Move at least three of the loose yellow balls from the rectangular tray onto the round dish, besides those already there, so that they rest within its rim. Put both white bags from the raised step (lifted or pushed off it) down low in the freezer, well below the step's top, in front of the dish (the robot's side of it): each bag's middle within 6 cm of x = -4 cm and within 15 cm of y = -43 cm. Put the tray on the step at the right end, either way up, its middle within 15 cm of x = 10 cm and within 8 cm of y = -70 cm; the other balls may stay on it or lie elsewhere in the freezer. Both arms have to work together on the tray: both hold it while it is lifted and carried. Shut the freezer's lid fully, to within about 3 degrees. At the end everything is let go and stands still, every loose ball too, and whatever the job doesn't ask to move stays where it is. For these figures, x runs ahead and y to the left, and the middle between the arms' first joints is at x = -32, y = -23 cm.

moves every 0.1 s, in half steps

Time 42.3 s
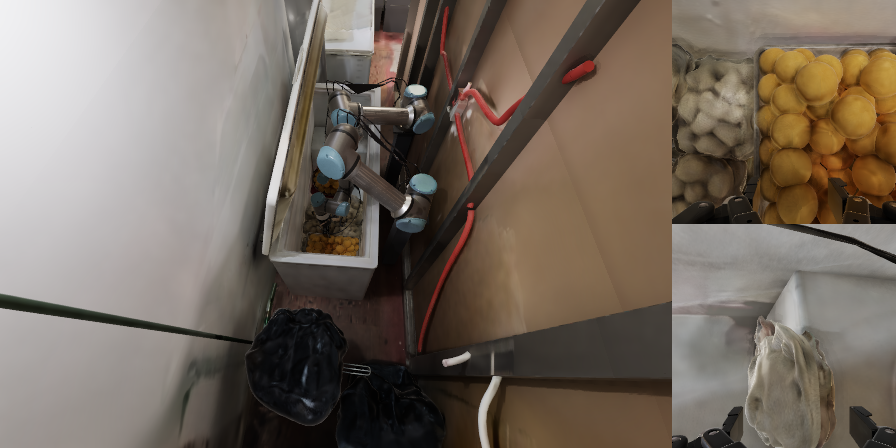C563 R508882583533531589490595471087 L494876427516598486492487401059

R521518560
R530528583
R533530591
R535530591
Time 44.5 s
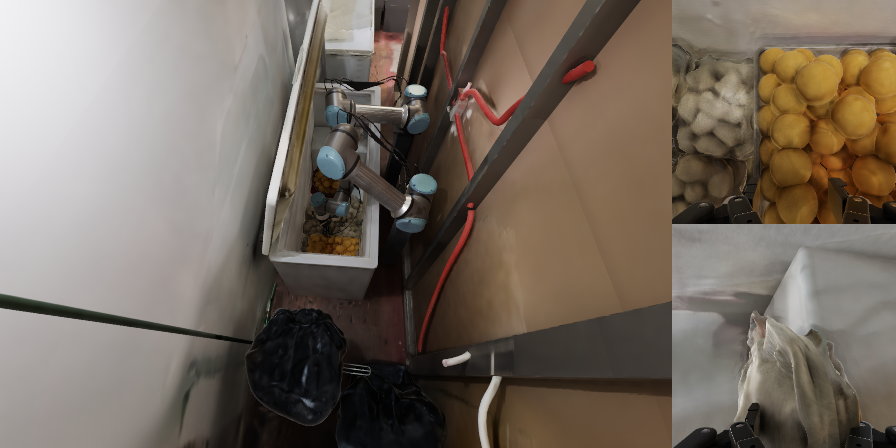C563 R515889601533530589491595471056 L494876427516598486492487401059

R495496490500500500460
R492496493500500500460
R494498496500500502460
R494498498500500502460
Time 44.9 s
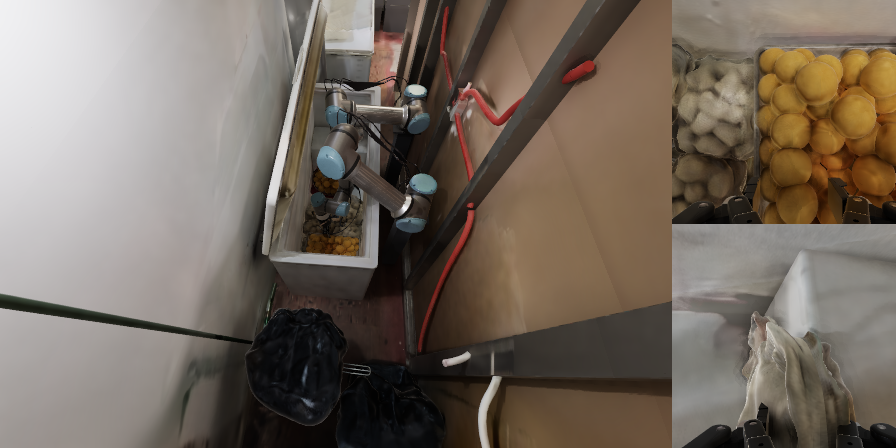C563 R515888600534530589491595471046 L494876427516598486492487401059

R494498498500500502460
R494498500500500502460
R494498500
R496498500
hold
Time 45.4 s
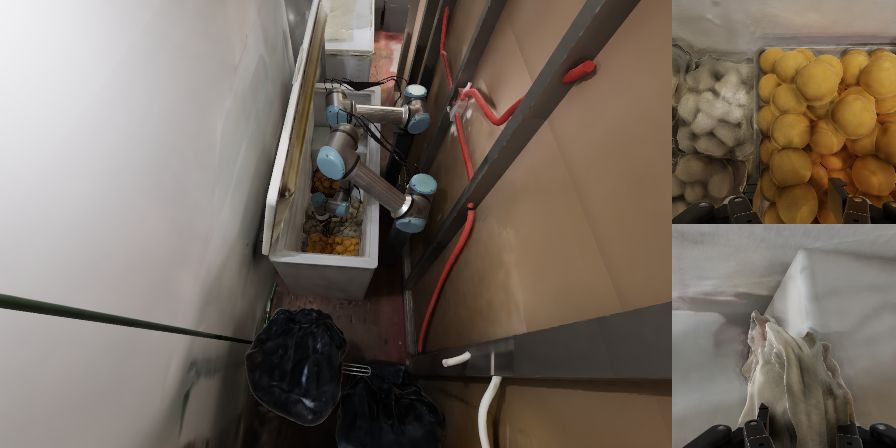C563 R515888600533531589491595471046 L494876427516598486492487401059

hold
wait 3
R499482486
R498462474
R498438452496498496490
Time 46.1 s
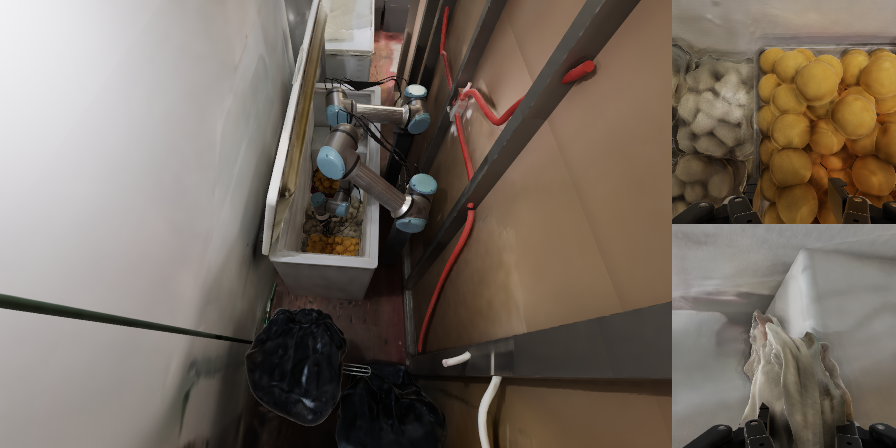C563 R514886598533531589490595471044 L494876427516598486492487401059

R501420434491496491490
R504418418479492482490
R507422408470488476490
R511436407460484469490
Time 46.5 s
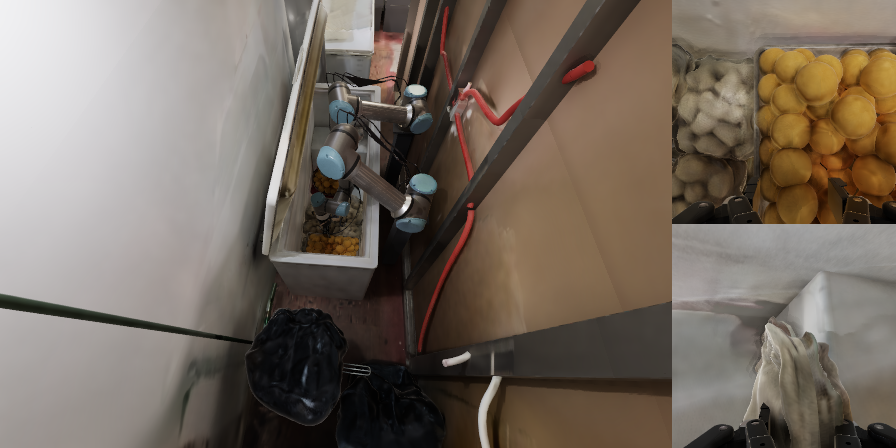C563 R514877589533535588497593464043 L494876427516598486492487401059

R513450409455480464490
R515460413451478462490
R515466415451478460490
R516472419451478460490
